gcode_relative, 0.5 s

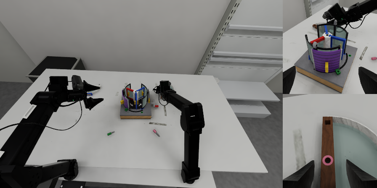R 589 -229 27, 78 -16 -61, -22 -98 -2, 46. L 329 184 263, 47 -80 -38, -86 -51 1, 87. Camera -59 -33 739, 64 -1 -77, 2 -100 3

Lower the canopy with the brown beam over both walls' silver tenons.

T1 G91 G1 X5.7 Y-0.9 Z-4.1 A0.1 B0.3 C-0.4 S1.8
T2 G91 G1 X0.0 Y0.0 Z0.0 A0.0 B0.0 C0.0 S87.4
